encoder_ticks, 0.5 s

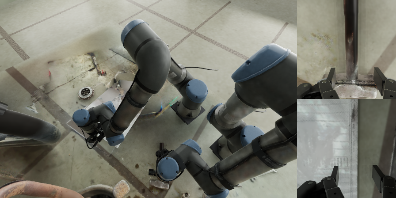R joints -99 -126 -108 -36 90 -122, 552 -389 21, 0 0 -100, 92 38 0, 54. L joints -92 -104 -138 -28 90 131, 384 24 62, 0 0 -100, -73 68 0, 60. Camera 472 21 941, -32 -41 -86, -79 61 0
921,615,817,1637,3071,656,54,1007,863,479,1730,3071,3534,60

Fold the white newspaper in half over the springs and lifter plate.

919,609,816,1645,3071,654,28,1007,863,479,1730,3071,3534,60
